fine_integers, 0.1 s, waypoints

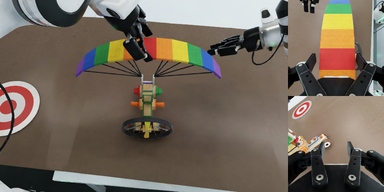R 566 -177 221, 7 83 -55, 84 -35 -42, 48. L 411 38 385, 4 -48 -87, -100 -9 0, 88. Camera -7 8 859, 49 6 -87, 10 -99 -1
56640,-17729,22064,-19796,-10253,-6420,4757,41127,3835,38463,20267,-18590,5253,8760

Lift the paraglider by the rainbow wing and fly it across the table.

56731,-17709,22129,-19802,-10258,-6458,4787,40764,3369,37545,20168,-18415,5322,8730
